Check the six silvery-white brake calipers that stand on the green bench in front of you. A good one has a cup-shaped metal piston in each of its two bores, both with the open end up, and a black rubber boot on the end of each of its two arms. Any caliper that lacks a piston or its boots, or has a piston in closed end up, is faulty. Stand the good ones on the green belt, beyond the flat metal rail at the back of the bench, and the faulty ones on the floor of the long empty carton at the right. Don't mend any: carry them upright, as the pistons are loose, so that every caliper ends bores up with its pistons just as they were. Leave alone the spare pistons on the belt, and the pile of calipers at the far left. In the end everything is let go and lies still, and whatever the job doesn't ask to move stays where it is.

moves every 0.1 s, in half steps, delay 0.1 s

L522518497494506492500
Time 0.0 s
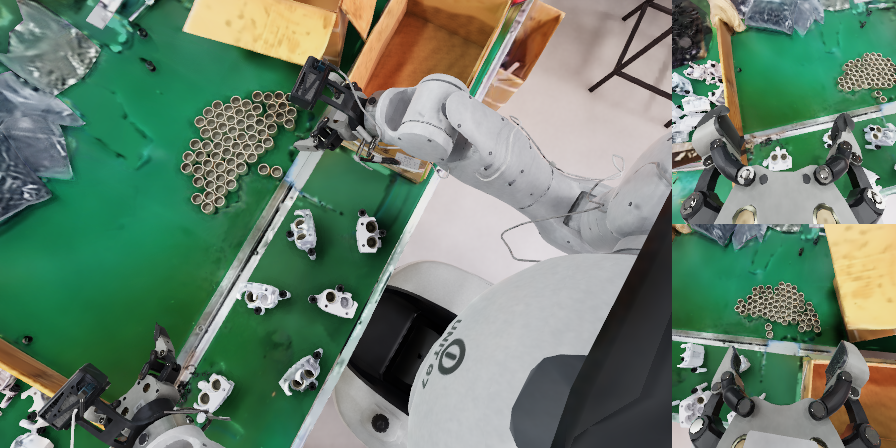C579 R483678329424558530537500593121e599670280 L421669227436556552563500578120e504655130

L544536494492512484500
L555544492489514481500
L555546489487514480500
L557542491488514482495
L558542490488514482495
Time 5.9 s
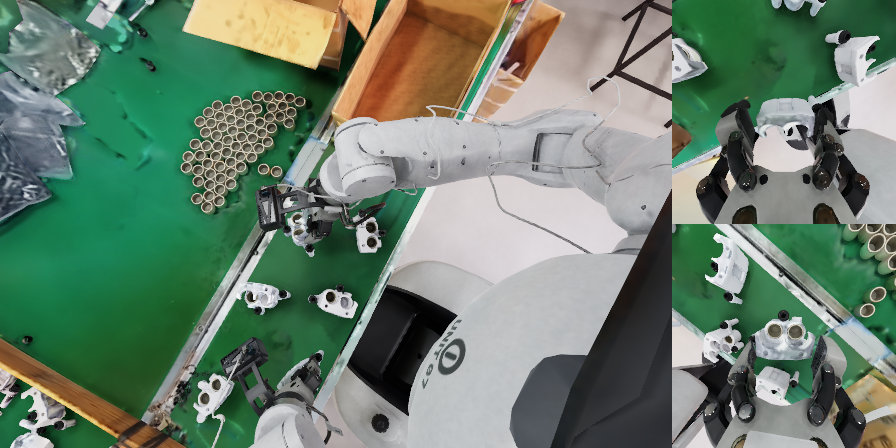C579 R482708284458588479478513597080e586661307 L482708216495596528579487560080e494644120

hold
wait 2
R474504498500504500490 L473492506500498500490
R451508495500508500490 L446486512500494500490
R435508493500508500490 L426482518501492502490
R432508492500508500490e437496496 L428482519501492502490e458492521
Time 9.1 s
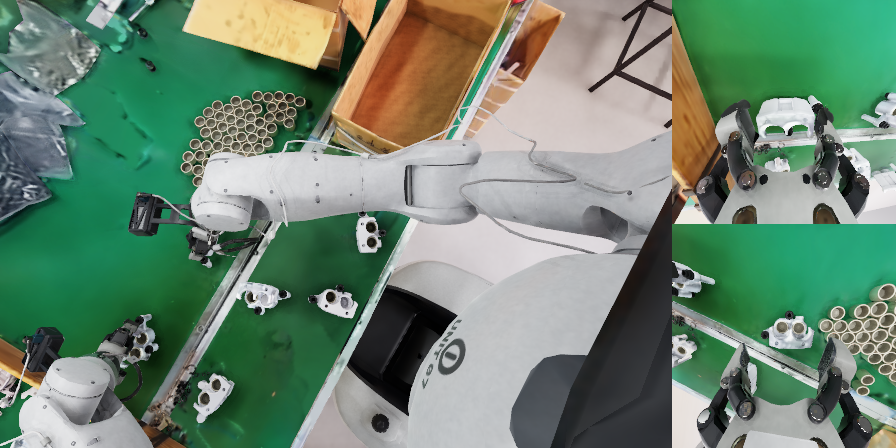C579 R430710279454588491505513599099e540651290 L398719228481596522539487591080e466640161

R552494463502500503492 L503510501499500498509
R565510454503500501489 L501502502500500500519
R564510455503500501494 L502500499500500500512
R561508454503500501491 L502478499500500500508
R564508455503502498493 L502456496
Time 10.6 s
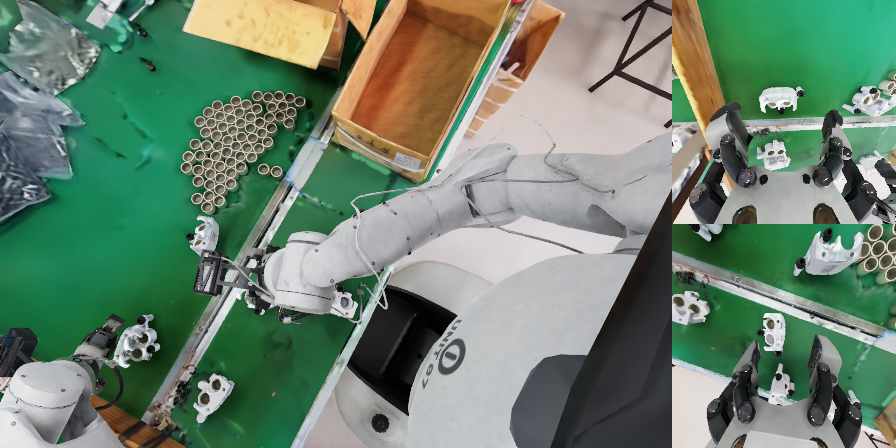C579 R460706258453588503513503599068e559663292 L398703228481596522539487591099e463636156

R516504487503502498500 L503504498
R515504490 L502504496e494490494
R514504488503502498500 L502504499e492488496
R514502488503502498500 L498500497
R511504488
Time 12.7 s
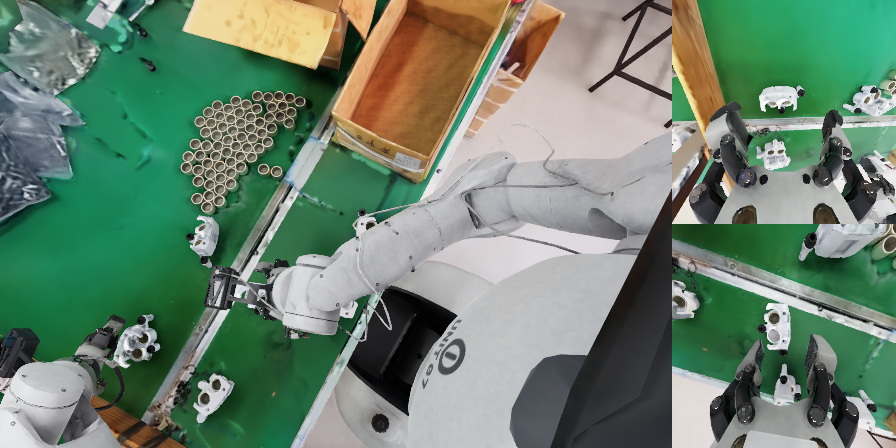C579 R463714254454589507514499599058e560664289 L398703228482596522539487591099e463635155

R493540500499502498495
R497522502499502498460
R500506500499500498460e505504489
R498498501500500500460e504504492
R500500500498500501479
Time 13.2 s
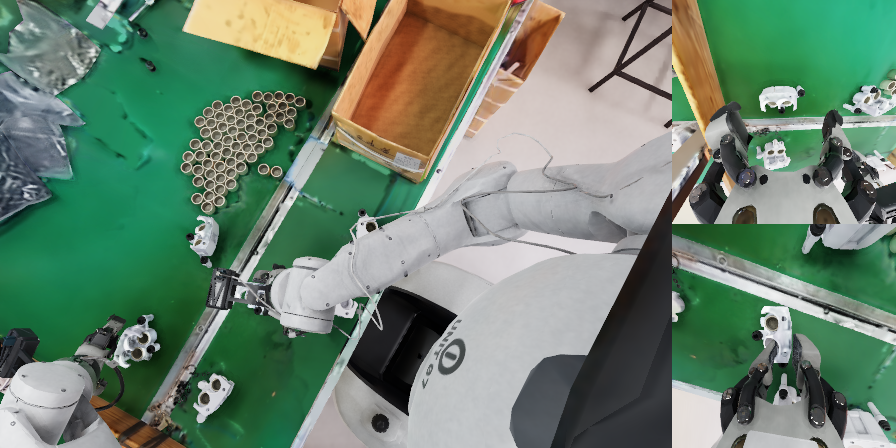C579 R461720254455589507514499599018e561665286 L398703228482596522539487591099e463635155

R502500499498500501485
R502500499500500500485
R502500499499500498484
R502478499
R500456500
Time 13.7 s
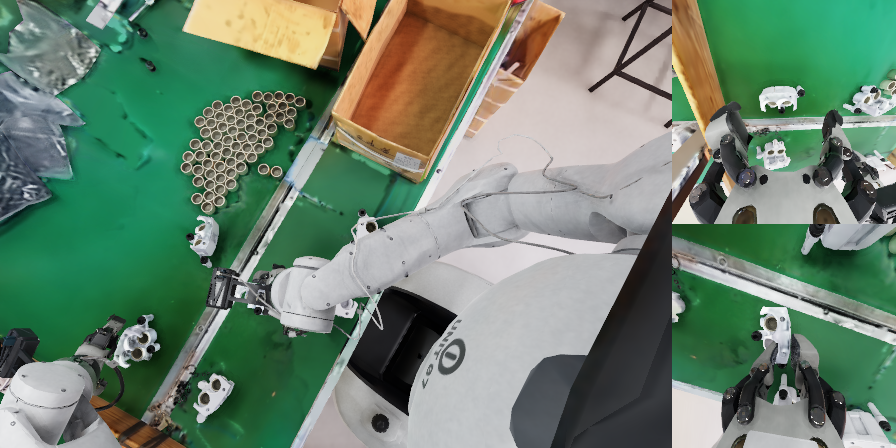C579 R462720254456589507514499599016e561665285 L398703228482596522539487591099e463635155

R492428503
R491412504
R489440502
R489474502
R497494502
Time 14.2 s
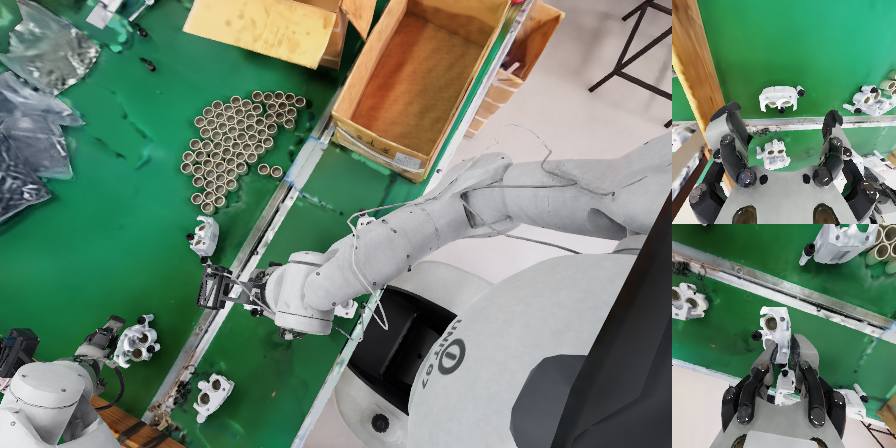C579 R462707254456590506514500599016e558663288 L398703228482596522539487591099e463635155

R497496502
R497494502
R495494503
R497494502
R498496501
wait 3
R511490524500498500490
R524482547500496500490
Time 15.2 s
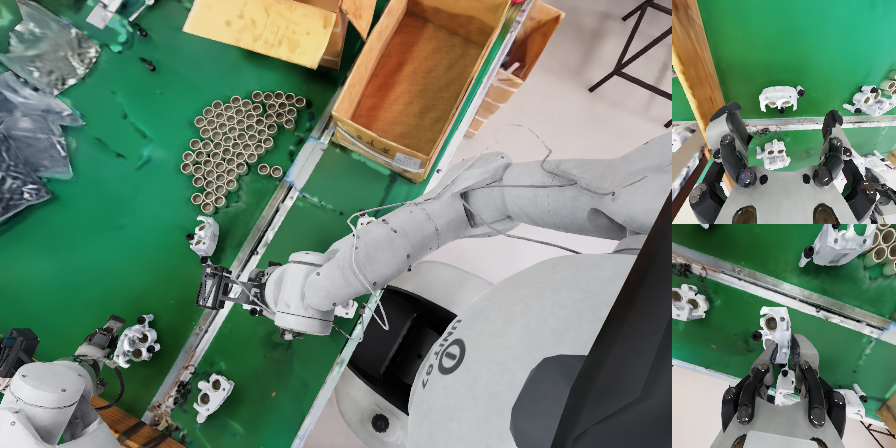C579 R462706254456589506514500599016e558663290 L398703228482596522539487591099e463635155

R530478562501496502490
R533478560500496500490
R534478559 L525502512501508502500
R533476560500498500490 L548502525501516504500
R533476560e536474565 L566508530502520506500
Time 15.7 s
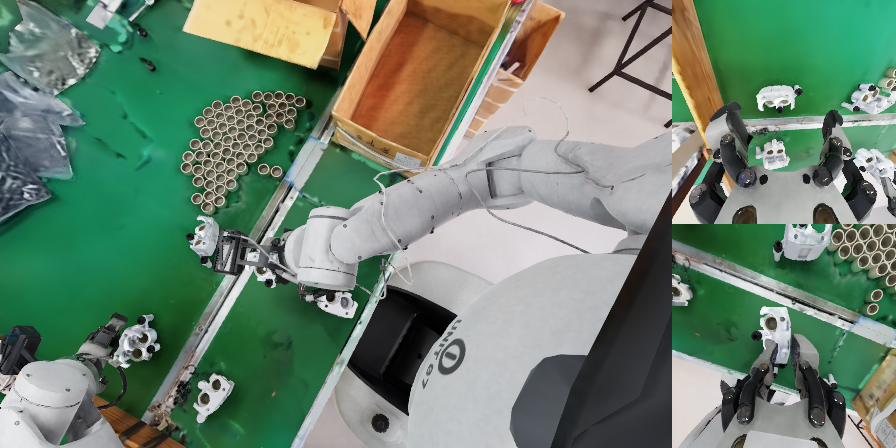C579 R469700269455589505511500599012e567661301 L401702230481595523542487590099e463635154

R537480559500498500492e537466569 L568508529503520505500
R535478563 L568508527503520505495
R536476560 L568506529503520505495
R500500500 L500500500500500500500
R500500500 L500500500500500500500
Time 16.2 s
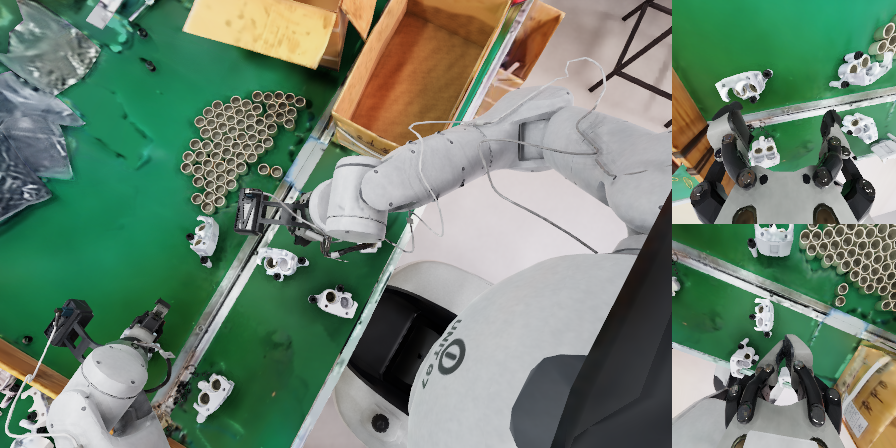C579 R476694282453588505510499600000e575656313 L415703237481594528556487582096e466638149

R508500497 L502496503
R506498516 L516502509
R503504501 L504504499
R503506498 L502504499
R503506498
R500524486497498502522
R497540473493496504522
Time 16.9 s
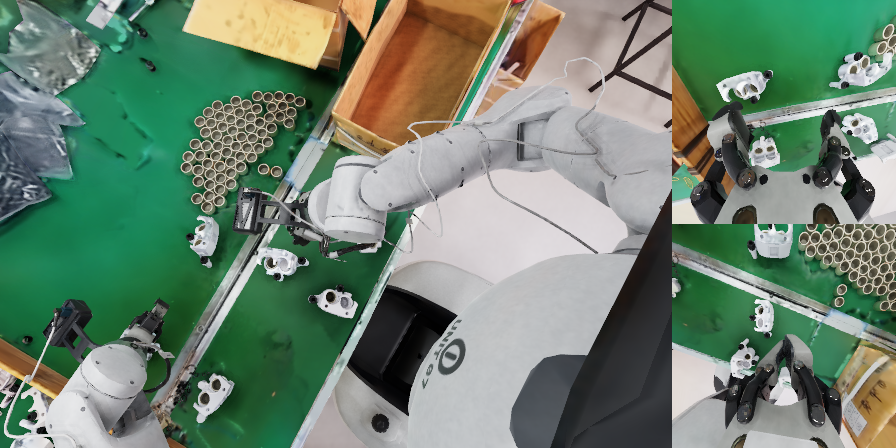C579 R476694282453588505509500600002e575656313 L415703237480594529556487582095e466638149

R502534477494496502517
R502530477497502499528e495496503
R497528478499506498525e486496504
R499530481502502496515
R497520485
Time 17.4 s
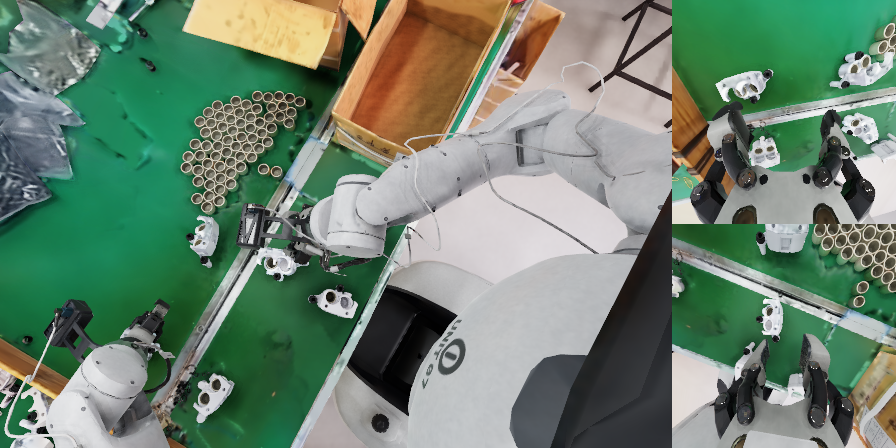C579 R475701276452588502510503599045e575657311 L415703237481594529556487582095e466638149

R498516487501504497520
R498516489501506497520
R500516486502506496513
R499514488502506496500
R498512487
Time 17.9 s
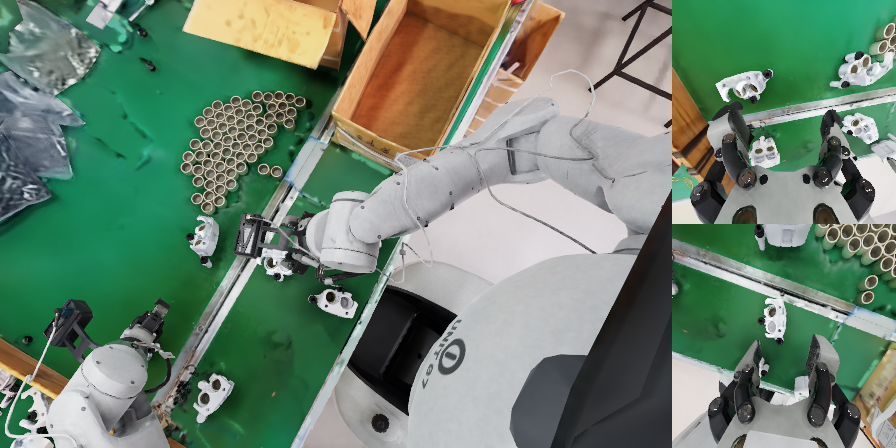C579 R475705273454588505514501599065e573658309 L415703237481594529556487582095e466638149

R498512489502504496500
R500510493e486498497
R499506496
hold
R501504502
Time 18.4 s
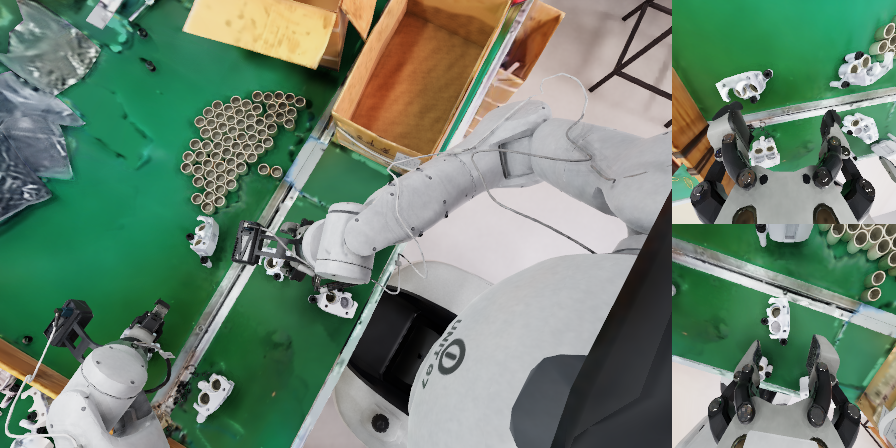C579 R475706271455589507516500599065e570659308 L415703237481594529556487582095e466638149

hold
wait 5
R494520499500500500495
R490542499500498500495
R491556497500498500491
R491556497499498498494
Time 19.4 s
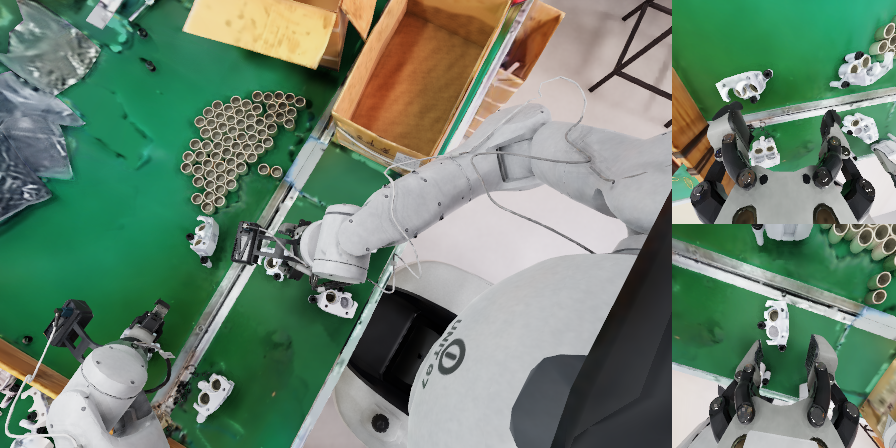C579 R473712272455589508515499599060e570660306 L415703237481594529556487582095e466638149

R492548496499498498493
R493540497
R496522498499500498460
R499508496499500498460e503508486
R498498497498500501460e505506489
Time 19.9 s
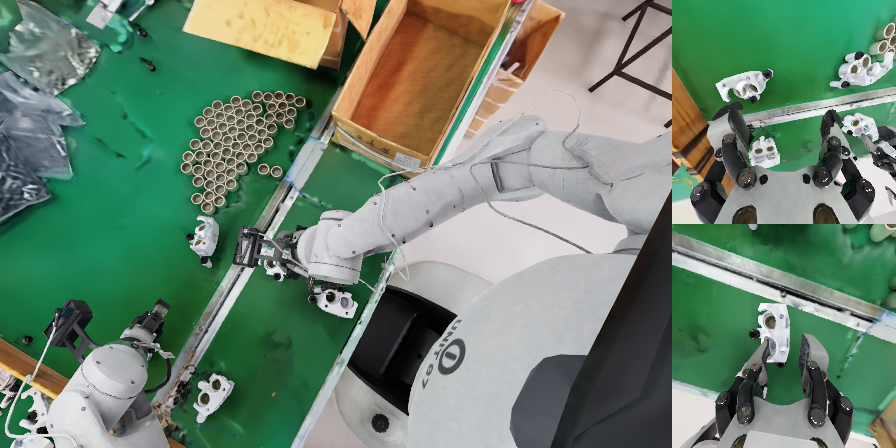C579 R471721272455589507515499599031e571662303 L415703237481594529556487582095e466638149

R499500496498500501479
R501500497500500500484
R501500497500500500484
R501500497500500500484
R501478497
R501456497
R494426499
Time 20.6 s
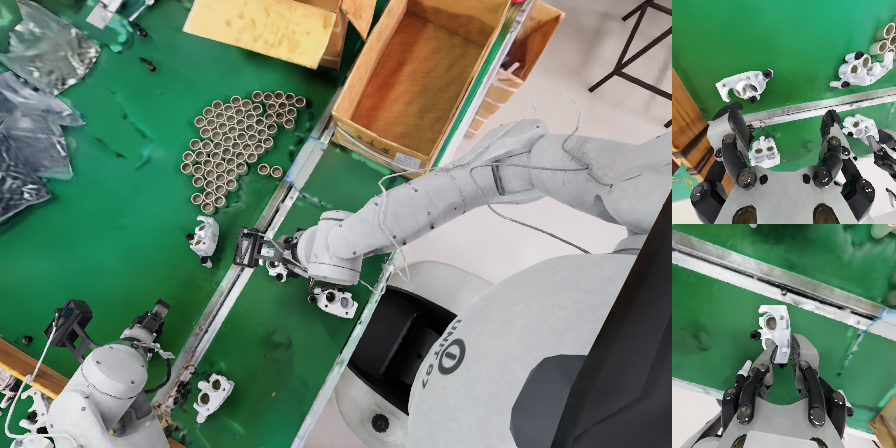C579 R472720271457590507515500599016e571662302 L415703237481594529556487582095e466638149

R489412502
R489440502
R491474501
R497494502
R497494502
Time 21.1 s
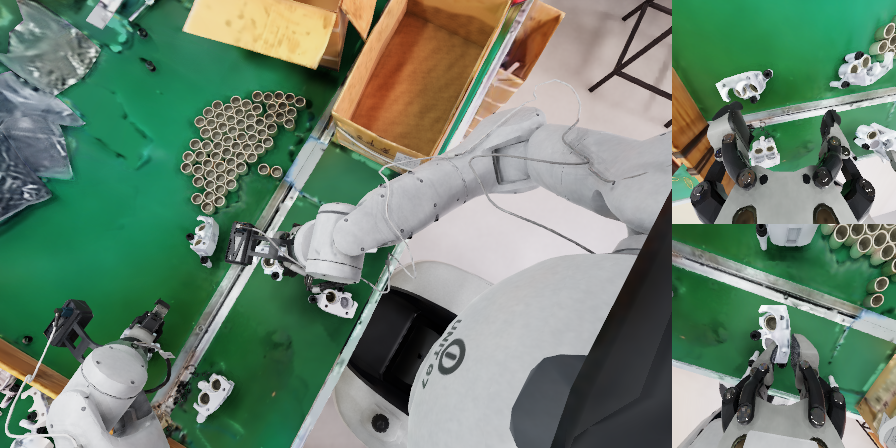C579 R472708271456589507515500599016e568659305 L415703237481594529556487582095e466638149

R497494502
R497494502
R497494499
R497496499
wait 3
R506476513
R512452525500498500490
R512438535
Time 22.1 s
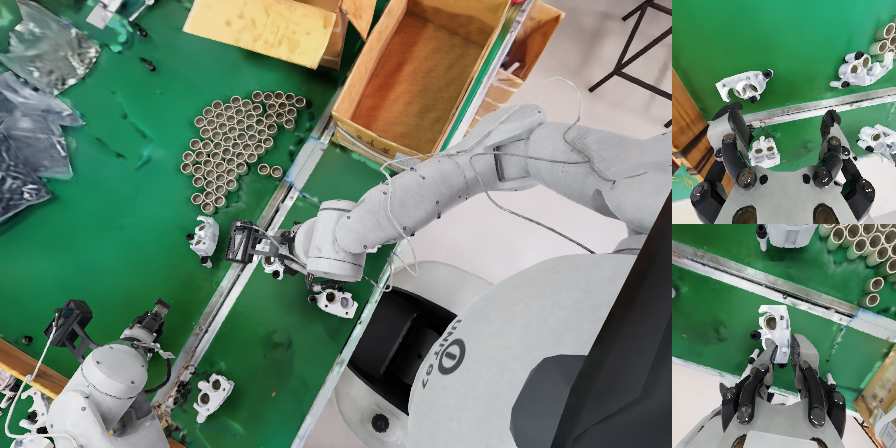C579 R473705272456589507514500599016e569658307 L415703237481594529556487582095e466638149

R512438535501496502490
R512438533
R512436533500496500490e502458549
R513436534e502450554
R513436542
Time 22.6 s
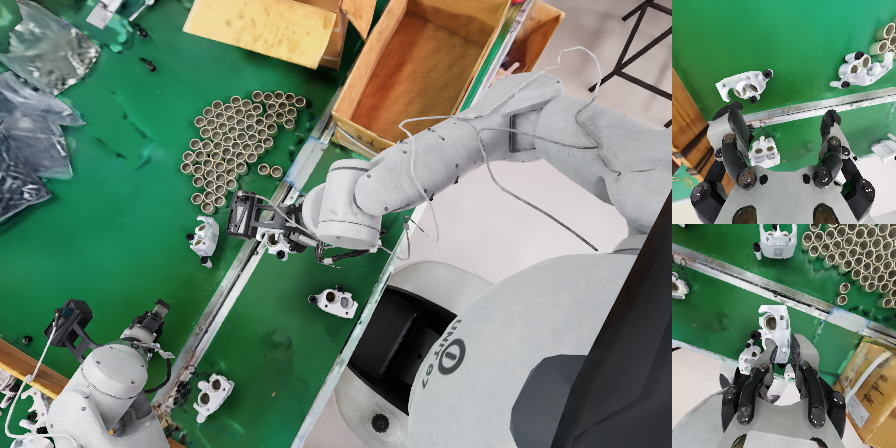C579 R476689280456590505512500599016e570651317 L415703237481594529556487582095e467638149

R517442539 L525500512501508502500
R519444543 L549502523502514503500
R526456550 L565504529502518503500
R531464557501502502490 L564504527503518505500
R534476562501506502490e553454537 L562502528503518505495
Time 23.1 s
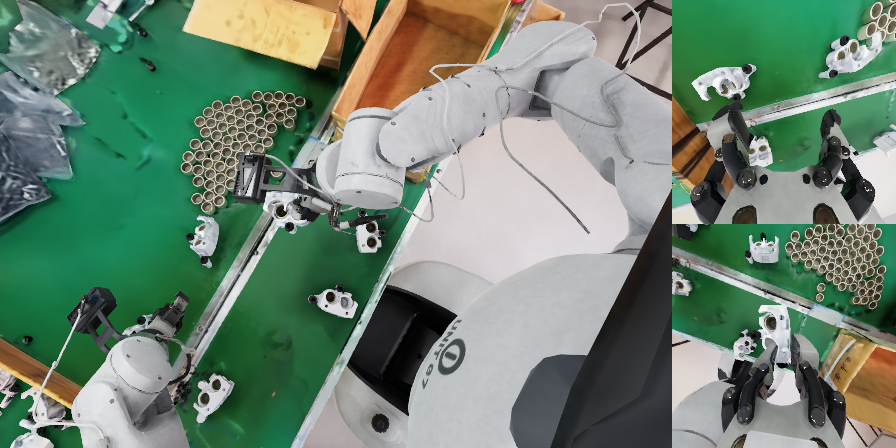C579 R481676291455589505511500599016e575639328 L424703242481593532564487575095e468640148

R537486562500508500490e559448535 L564504527502518503495
R540494567502508499490 L565502529502518503494
R538498564503506501490 L566502530504518502500
R539500563502508499490 L566502530504518502500
R543502560499508498490e565456512 L565504529502518503500
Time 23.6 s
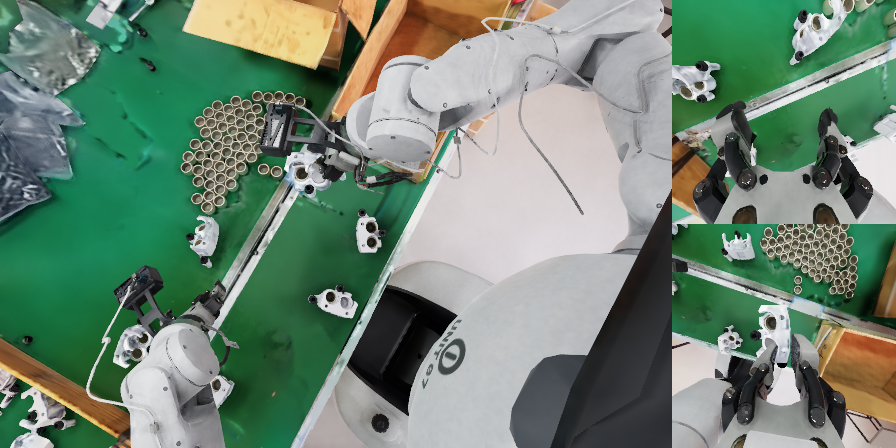C579 R490673306455589508517500599016e590630334 L440704249483591538576488564089e470642148

R541502561500508500490e566452509 L566502530502518503500
R543500565502510499490 L567502532502518503500
R544500562502510499490 L566502533502518503494
R544500562502508499490 L566502530504518502494
R544502562502508499490 L565502529503516501494
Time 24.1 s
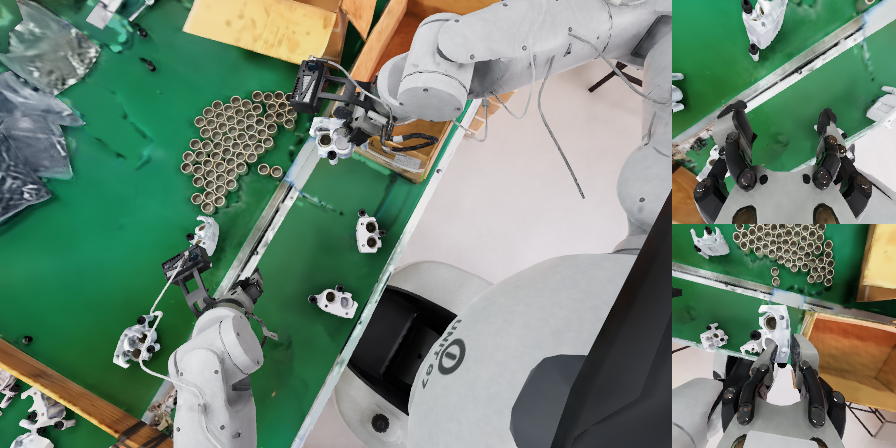C579 R501673321456589511523500597016e605619335 L455705256486590542585489551085e472644151

R545504564501510497490 L565502529501516502500
R545504564499510498490 L566500530502516503500
R544502566500510500490 L566500530502516503500e514518524
R547500567502510499490 L564500532501516502500e514518529
R549502566501512497490 L568502529500516500500
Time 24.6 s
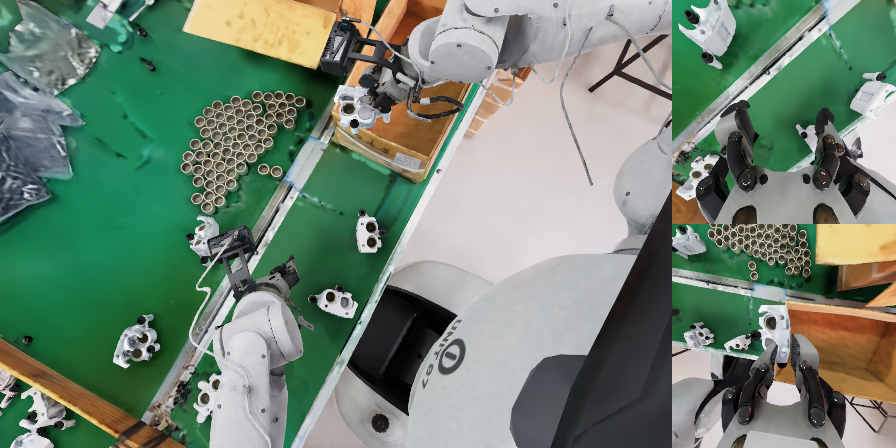C579 R511672335456589513530501596016e617606333 L471705264490589545592491539082e474648156

R548510564501512497490 L566500530499516503494
R547520563501510497490 L566500530501516504494
R543538553501510497490 L564498532501516504494
R538550547501510497490 L563500530499516503500
R532564529499508498490 L562500531499514503500
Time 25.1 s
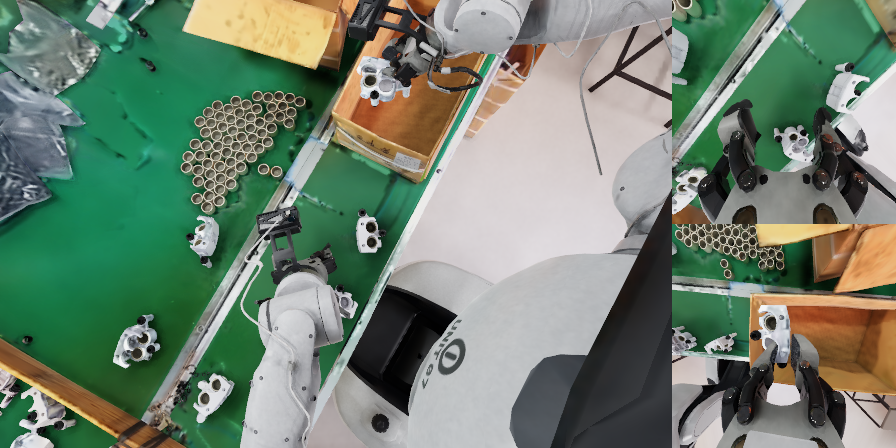C579 R520677349457589517537500593016e623597330 L488705271494588546596493525075e476650164

R525572519499506498490 L561500529498514504500
R519576507 L562500528498514504500
R514578500499504498490 L561500529499512506500
R510576493 L561500529499512506494
R511576491498506497490 L562500528496512505494
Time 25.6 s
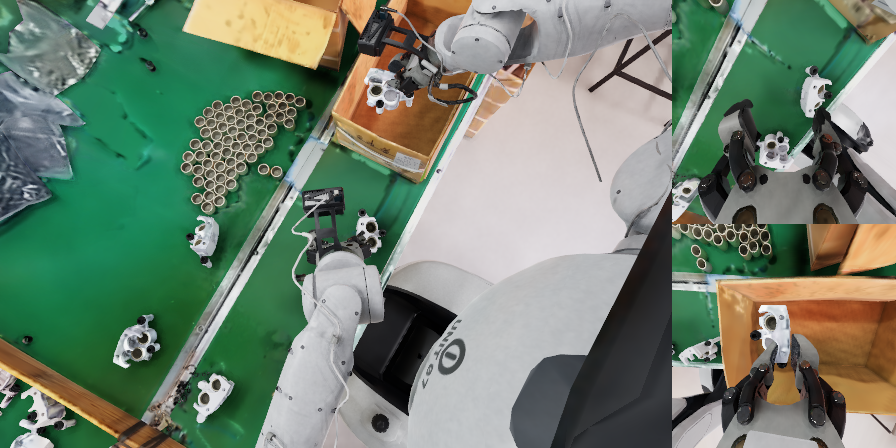C579 R524693352458589519540499591016e622600331 L503706279496589546599497514073e479652175

R507576486499506498490 L557500527496512505494
R507572486 L551500526498510504500
R507548488 L529500514499506503500
R506540494 L511500505
R503540498499504498490
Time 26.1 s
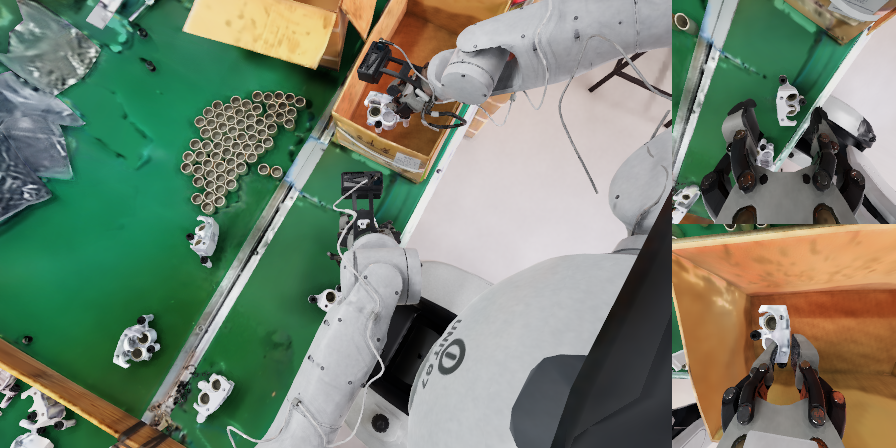C579 R525708349459589520543500590016e619608332 L515705284497589545600500506067e482652184

R507544493 Le486488507
R506534494 Le484486508
R504528499 L493500500
R504524502
R504522502
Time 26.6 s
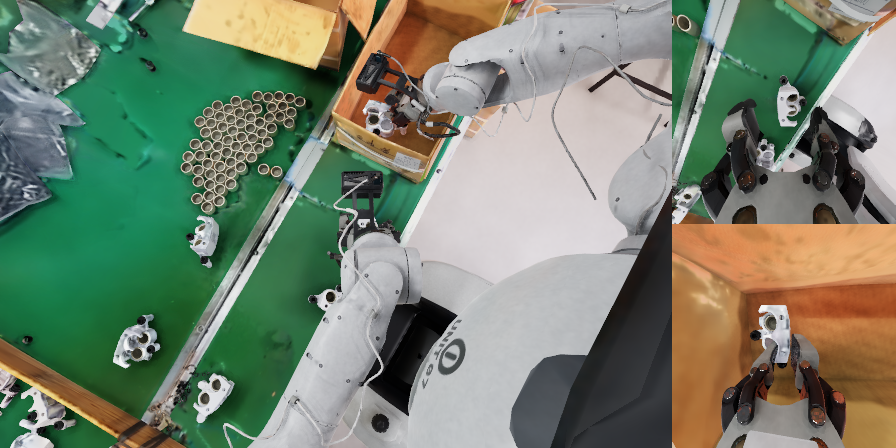C579 R525715348459589520544500590016e617613332 L515705285497589545600501506067e481651185

R504518499
R504518499
R504518502 Le488488508
R504518502 Le488488508
R504512502500500500537
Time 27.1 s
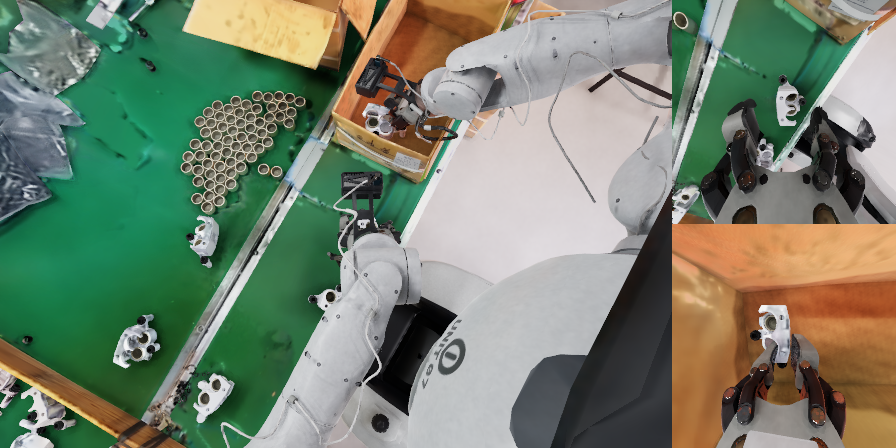C579 R525719348459589520544500590016e616615332 L515706284497589545600500506067e480650185

R504506499500500500537
R506506501499500498529
R507506500499502498510
R507506500
R506506501
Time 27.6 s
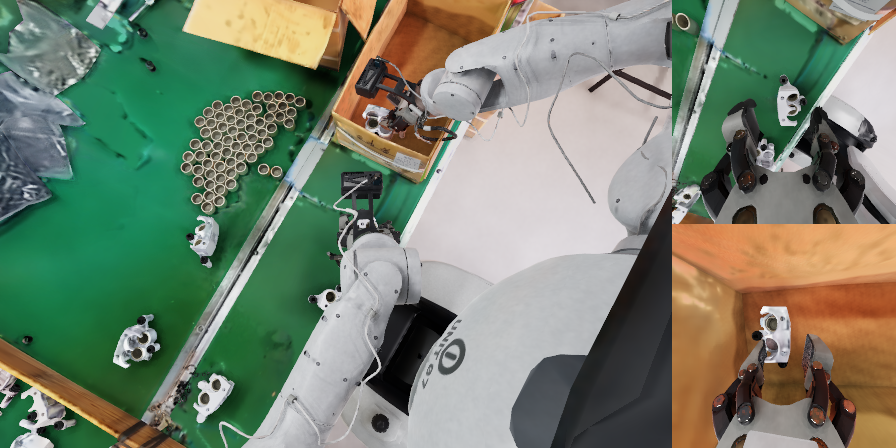C579 R525719348459589520544500590051e616616332 L515706284497589545600501506067e479650186

R506504501
R504504499
hold
hold
hold
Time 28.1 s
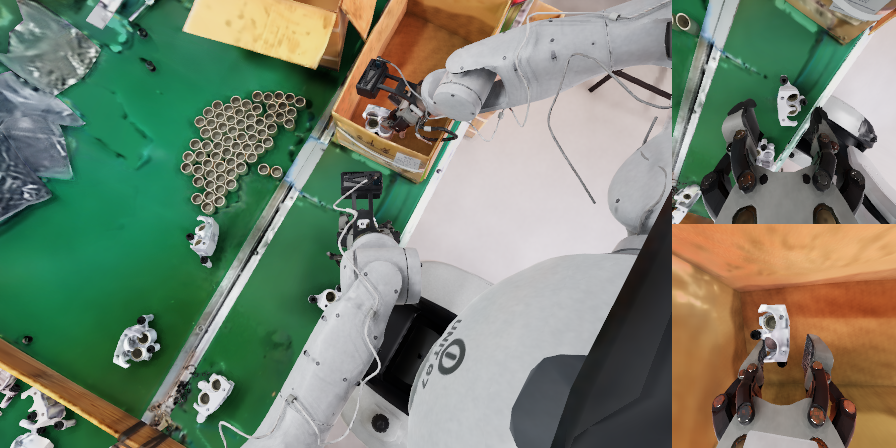C579 R525720348459589520544500590052e616615332 L515706284497589545600501506067e480650186

hold
R501486502 L499520506500500500494
R501470502 L499540510500500500494
R498460501 L501554509497500499491
R494458502 L504556509497500499494
R496460501 L504548509500500500492
R497460502 L506540508500502500495
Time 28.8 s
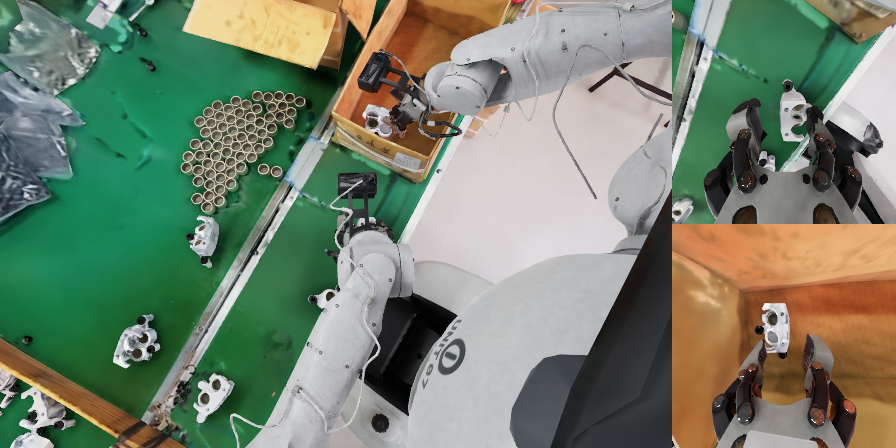C579 R526714348460589520545500589052e618611332 L513716287496589545600501506057e482651187

R497458502 L505522504499502498460
R497458502 L506508501499500498460
R497458502 L506500501500500500460
R496460501 L506498501500500500479
R496460501 L506498501502500499485
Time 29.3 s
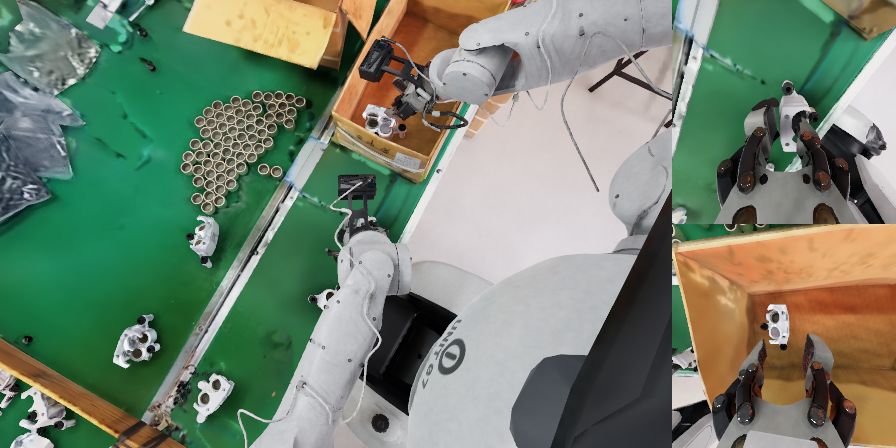C579 R526705348460589520545500589052e620606332 L513720288496590544600501506016e484652187

R496460501 L506498501502502499485
R497452502 L506478501500502500485
R497442502 L503456501
R497428502 L499428506
R497418502 L496414508
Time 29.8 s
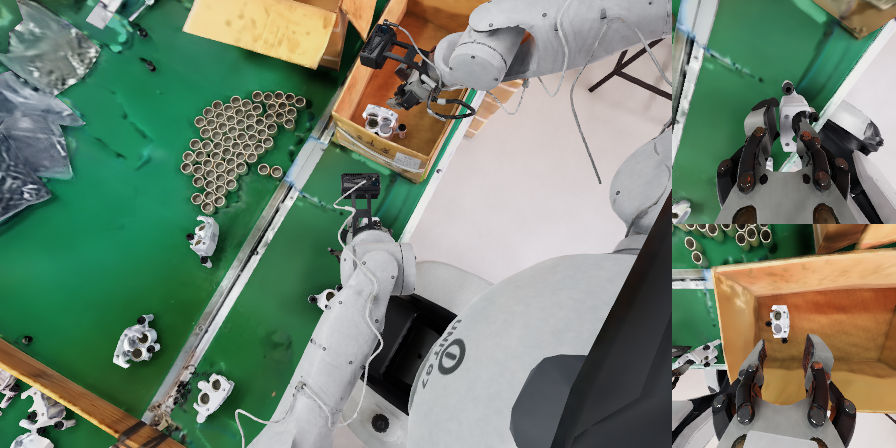C579 R526694348460590520545501589052e622600331 L515715287497590543600501505016e483651188

R497444502 L496442508
R495476503 L496476508
R498496497 L496496501
L497498502
L497498502
L497496502
L498496501
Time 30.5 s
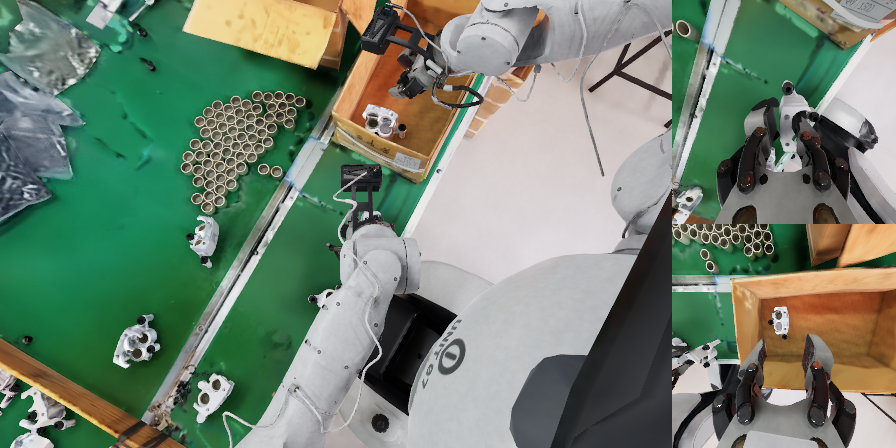C579 R525685348460589520545500589052e624595330 L514707287497590544600501505016e480649189

hold
hold
hold
L474498491
L449498478500498500490
R491502475501486497500 L433496472
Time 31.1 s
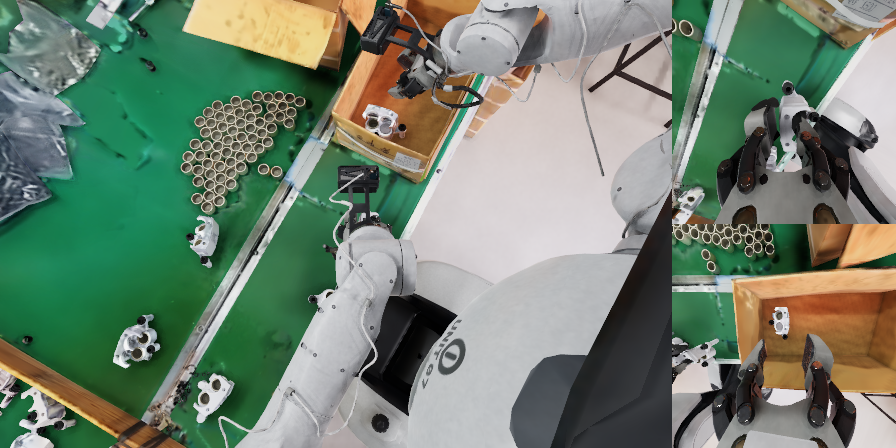C579 R525685348460589520545500589052e624596330 L511706286497590544600501505016e479649187

R480506448499474496500 L438494472500496500490
R470508431497468495507 L439494473
R472510430496468493507 L436496473502496499490
R472508432497468495508 L436494473
R472508430498468497505 L436494473500496500490
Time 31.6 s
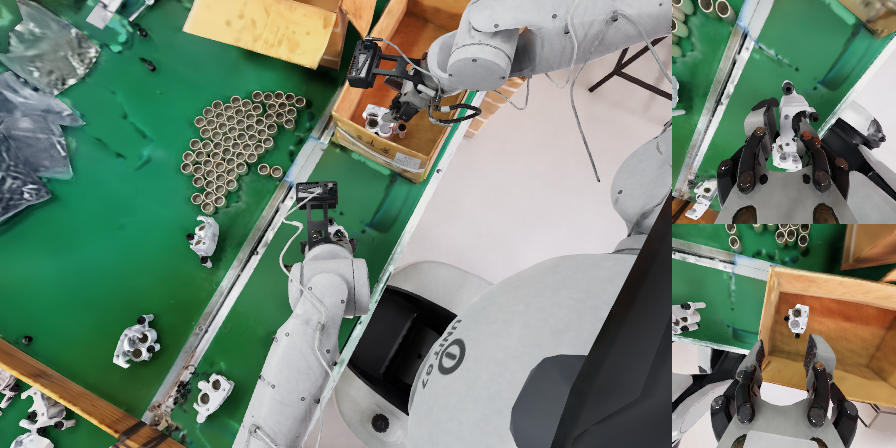C579 R520686335461591510522499597058e621602331 L495705279496590544600501509016e472646176

R472510430498468497506 L436494473501494502490
R474510428499468496500 L436494473501494502490
R475510430499468496506 L438496472500494500490
R475512427499468498500 L436494473
R477516429499468498506 L435494471500494500490
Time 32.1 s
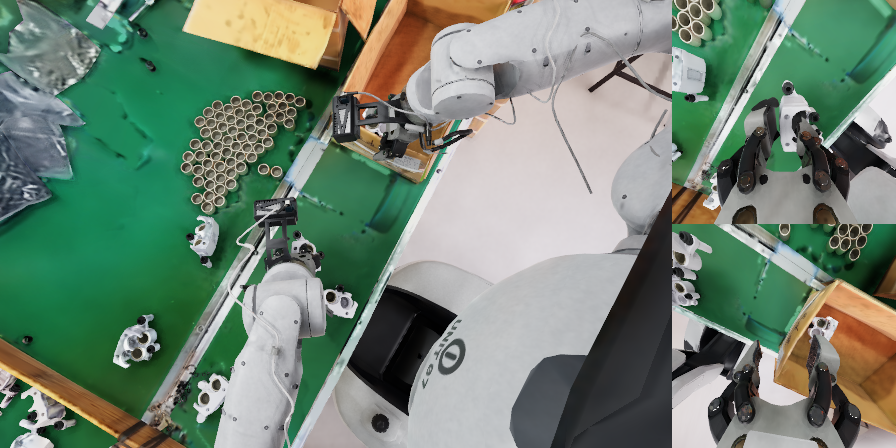C579 R515689318463593499494498600067e614613333 L480704272494589544599501513016e468643166

R481518428499468498505 L435494471500492500490
R481518428499468498507 L436494473500492500490
R483520427501468497505 L433494472501492502490
R483522427502468499506 L432496473499492503490
R483522427500470500500 L432498471498492501490e501496476
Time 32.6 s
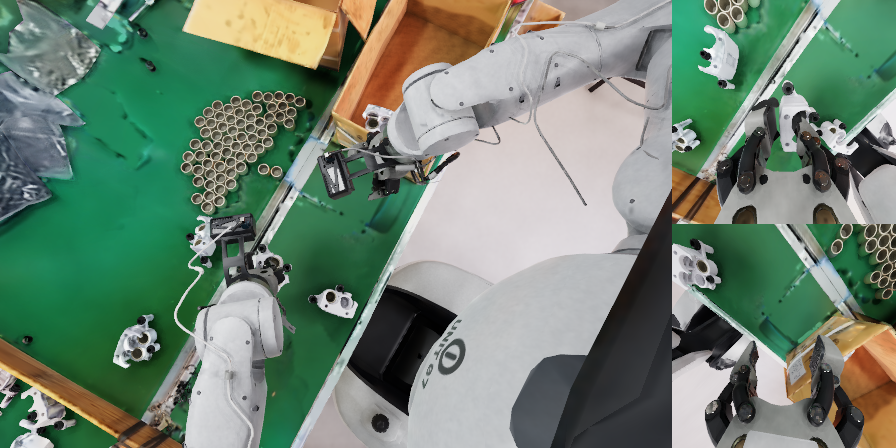C579 R510693300467594491466497594076e605624333 L464703265491589544598501519016e466639158

R485522428500470500506 L433496472500492500490e501496476
R485522428502470499500 L435498471500490500490
R489522430502470499506 L433500472500492500490
R488522428503470501505 L433500475500494500490
R489522430504470499507 L428502478500492500490
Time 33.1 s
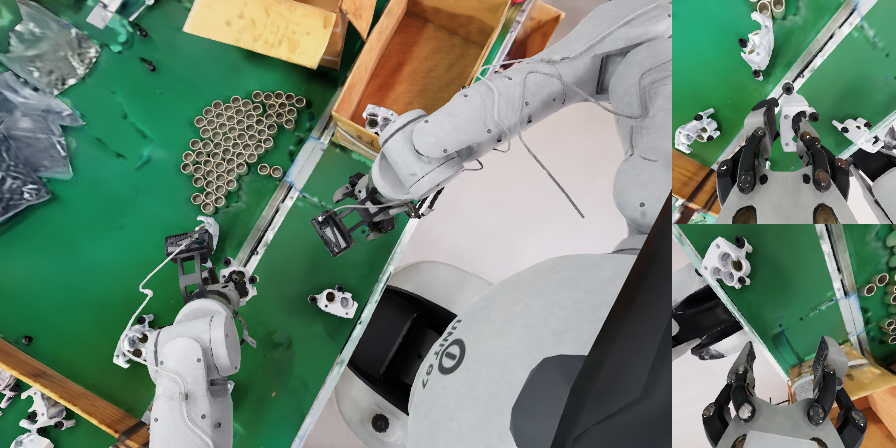C579 R507698283470594484442495581085e595635331 L448702258488589543597501525016e465637153

R488520428503470501505 L428504483500492500490
R489520430504470502506 L429510487498494501490
R491520429506470501500 L428514490498494501490
R490520427504470499506 L433520497
R490520427506470501500e437514485 L436524502
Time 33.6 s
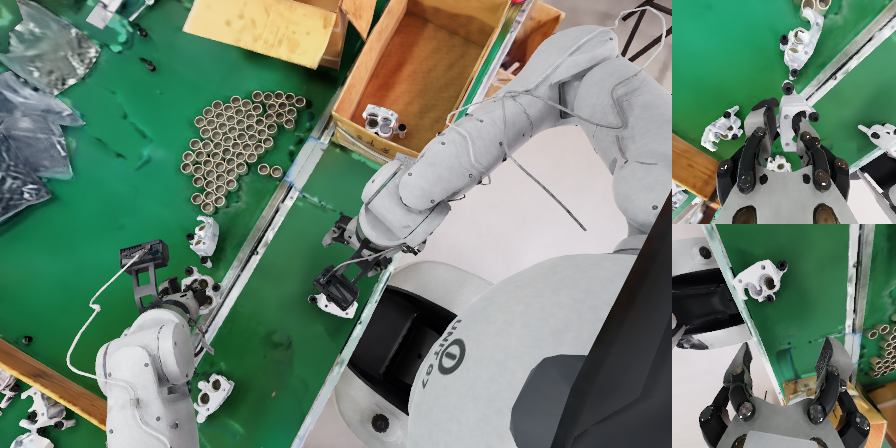C579 R504703265474595481422491562094e584643326 L430704255486590542595501530016e463635154

R492520431506472501506e435508486 L436530502
R491516436506472501505 L442530503
R492510460506482501500 L462522501
R495510467503486501500 L472522502
R497512466503486501500e461492495 L476524504500498500490
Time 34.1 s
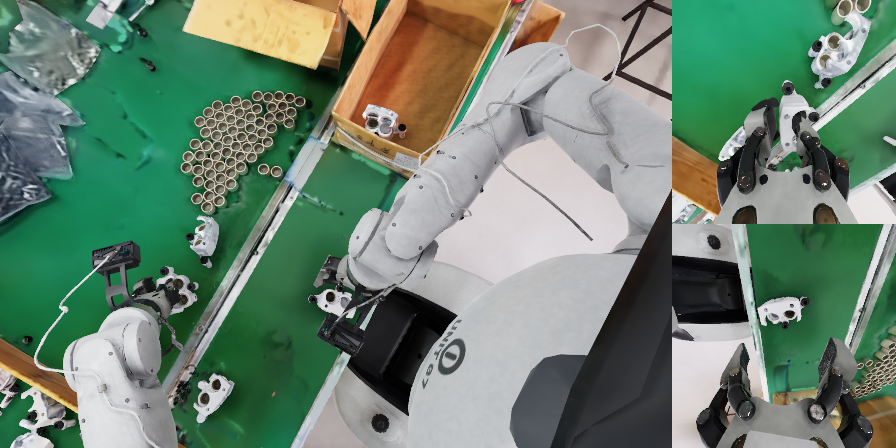C579 R503706251477595480411487544101e571646322 L417710255485590542595501531016e462635161

R497510466503486501500e456488496 L477526501e506510523
R496506476503488501500 L481520501
R497504488 L491520501
R499504496 L500520500
R501504497e484482508 L503518501
